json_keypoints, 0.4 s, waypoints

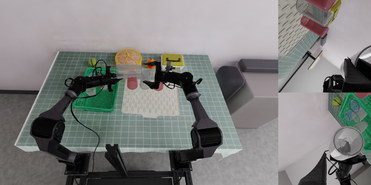R 381 -91 328, 53 78 -32, -53 0 -85, 94. L 402 51 272, 48 -82 -31, 59 4 81, 13. Camera -147 -25 926, 56 -4 -83, -3 -100 3
{"right": {"points": [317.3, -185.1, 367.1, 411.0, -91.4, 376.9, 350.8, -90.8, 279.6]}, "left": {"points": [344.1, 149.3, 309.1, 411.6, 51.7, 285.0, 392.4, 50.3, 258.7]}}

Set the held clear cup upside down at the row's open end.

{"right": {"points": [352.8, -141.1, 350.2, 444.1, -44.7, 359.8, 383.9, -46.9, 261.4]}, "left": {"points": [344.0, 147.7, 312.3, 407.0, 48.7, 285.2, 395.2, 47.6, 269.1]}}
